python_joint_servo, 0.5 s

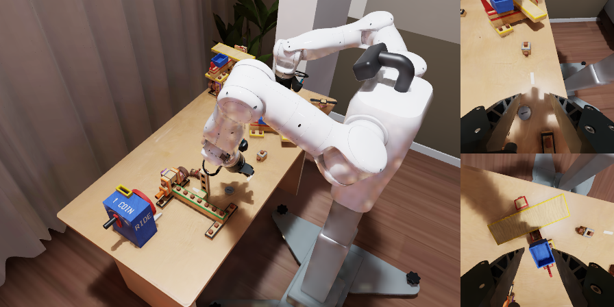R joints 4 -27 -18 -100 -34 -59 50, 406 -263 139, 4 8 -100, -20 98 7, 49. L joints -34 -72 82 -106 -82 -17 -23, 353 100 101, -4 -50 -87, -100 8 0, 49. Camera -79 816 1036, 39 -58 -71, -83 -56 0
right.servo_j([0.073, -0.464, -0.318, -1.750, -0.593, -1.032, 0.877])
right.gripper.move(0.049)
left.servo_j([-0.587, -1.265, 1.430, -1.847, -1.431, -0.302, -0.393])
left.gripper.move(0.049)

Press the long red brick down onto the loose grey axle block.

right.servo_j([0.286, -0.541, -0.706, -1.768, -1.355, -0.986, 0.141])
right.gripper.move(0.050)
left.gripper.move(0.050)
